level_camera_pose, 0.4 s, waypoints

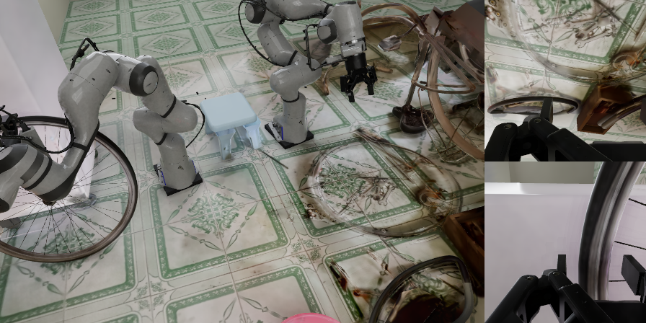R -728 624 882, -27 1 96, 0 100 -1, 62. L 405 756 1131, 21 88 -42, 88 1 47, 89. Camera 1160, -4 68 73, 100 6 0
R318656470473501596500600499062 L601689533521588458588501547089

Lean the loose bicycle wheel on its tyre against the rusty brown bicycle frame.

R317656473473500596500600500062
